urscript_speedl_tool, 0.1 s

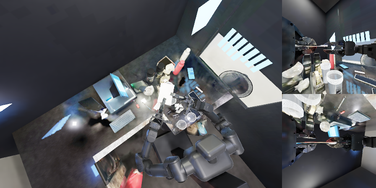R 275 1023 289, -92 -7 38, 4 -100 -9, 24. L 209 1022 243, 36 -8 93, -4 99 10, 7. Camera 1325, 0 96 28, 100 0 0

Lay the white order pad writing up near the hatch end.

speedl(in_tool([-0.005, -0.007, 0.021, 0.00, 0.00, 0.00]), a=5) # right
rq_move(199) # right
speedl(in_tool([0.000, 0.000, 0.000, 0.00, 0.00, 0.00]), a=5) # left
rq_move(255) # left
